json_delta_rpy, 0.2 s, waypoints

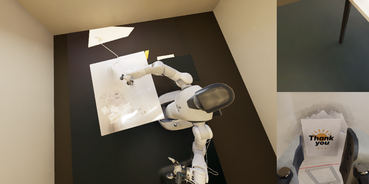R 525 -409 31, 0 -1 -100, -68 -73 1, 39. L 351 449 322, 89 -36 -27, -37 -93 1, 126. Camera 505 16 1307, -4 -22 -97, -98 18 0

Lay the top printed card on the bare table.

{"right": {"position": {"x": 1.3, "y": -0.7, "z": 0.0}, "rotation": {"roll": 0.1, "pitch": -0.2, "yaw": -0.2}, "grip": 0.13}}
